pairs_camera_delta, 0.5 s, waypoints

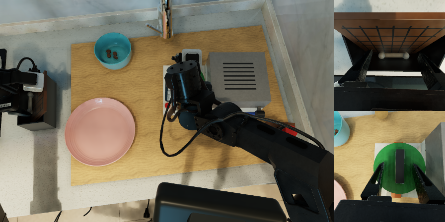R 49 -78 633, -1 -49 87, 100 2 2, 49. L -392 -33 676, 17 28 94, 10 95 -30, 81. Camera 702, 0 -30 -95

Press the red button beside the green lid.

R: rotation rx=+0.1 ry=+0.0 rz=+0.1 grip=+1 | L: position x=+5 y=-12 z=-38 rotation rx=-0.1 ry=-0.1 rz=+0.8 grip=+1
